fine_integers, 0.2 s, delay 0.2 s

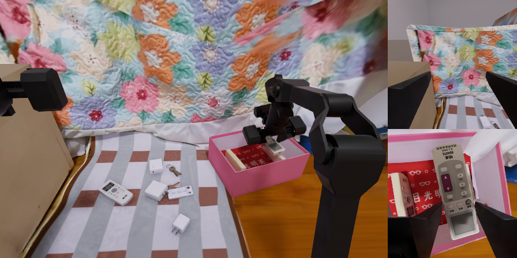R 448 -299 134, 34 -12 -93, 10 -98 16, 47. L 246 271 445, 100 9 4, 9 -100 -1, 86. Camera -121 -22 569, 84 -2 -55, -3 -100 0
44817,-29871,13446,29477,1982,5127,4717,24631,27076,44512,-21309,-898,-22077,8600

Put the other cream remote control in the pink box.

46538,-28748,7737,29567,1806,5143,219,25005,27060,44241,-21536,-910,-21947,8600
